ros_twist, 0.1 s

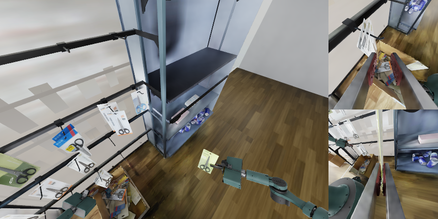R 516 -288 667, 41 78 -46, 82 -54 -20, 2. L 414 472 464, 67 -20 -72, -27 -96 1, 21. Base. Camera 304 0 1383, 68 0 -73, 0 -100 0

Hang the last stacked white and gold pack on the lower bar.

right_twist: {linear: {x: 0.000, y: 0.000, z: 0.000}, angular: {x: 0.00, y: 0.00, z: 0.00}}
right_gripper: {position: 0.000}
left_twist: {linear: {x: 0.007, y: -0.067, z: 0.057}, angular: {x: -0.16, y: -0.06, z: 0.11}}
left_gripper: {position: 0.022}
cmd_vel: {linear: {x: 0.000, y: 0.000}, angular: {z: 0.00}}
